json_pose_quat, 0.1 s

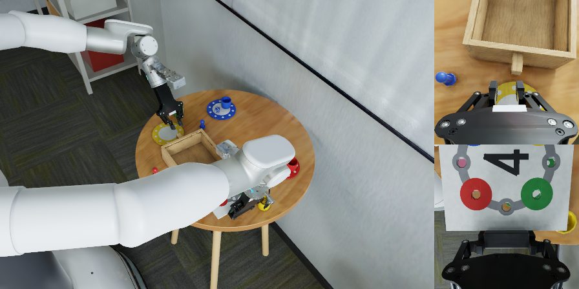R 552 -232 80, -1 20 -98, 100 5 0, 50. L 543 154 69, 7 -56 -82, -99 -17 2, 22. Camera 223 -614 911, 35 56 -75, 86 -51 2
{"right": {"position": [0.552, -0.232, 0.080], "rotation": [0.075, -0.687, -0.720, -0.069], "gripper": 0.050}, "left": {"position": [0.543, 0.154, 0.069], "rotation": [0.200, 0.732, -0.614, 0.218], "gripper": 0.022}}

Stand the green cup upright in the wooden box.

{"right": {"gripper": 0.008}, "left": {"position": [0.555, 0.180, 0.067], "rotation": [0.171, 0.780, -0.565, 0.208]}}
